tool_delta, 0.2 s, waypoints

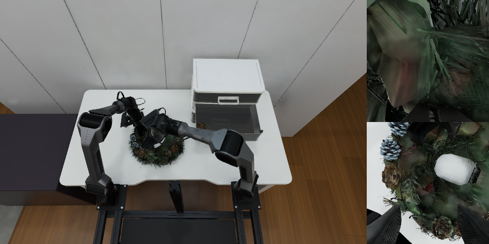R -126 860 388, -23 96 14, 71 7 70, 56. L -187 990 498, 34 92 -21, -12 27 96, 1. Camera 1040, 1 87 49, 100 -1 0

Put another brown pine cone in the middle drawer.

R507470524501496486501 L520493521505506499502
